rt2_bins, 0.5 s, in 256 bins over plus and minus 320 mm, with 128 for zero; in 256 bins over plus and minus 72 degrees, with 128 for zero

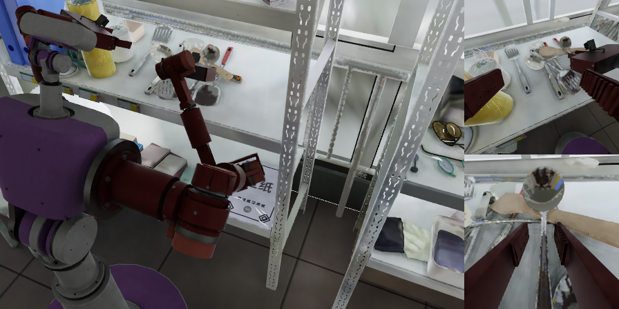R 734 -30 50, 86 4 -51, 5 -100 0, 31. L 578 179 204, 78 -26 -57, -35 -94 -5, 92. Base. Head 0 46. Camera -343 -620 867, 64 28 -71, 40 -92 0

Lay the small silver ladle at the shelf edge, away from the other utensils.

0 128 128 125 128 128 128 255 128 128 128 128 128 128 0 128 128 128 128 128
